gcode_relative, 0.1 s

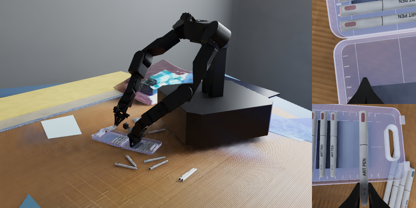R 521 -123 74, 50 25 -83, 67 -72 18, 11. L 483 96 15, 30 -31 -90, -79 -61 -6, 0. Camera 908 1682 881, -32 -88 -34, -94 35 0

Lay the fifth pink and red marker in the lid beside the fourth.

T1 G91 G1 X7.1 Y1.5 Z-1.5 A-0.3 B0.0 C0.4 S0.0
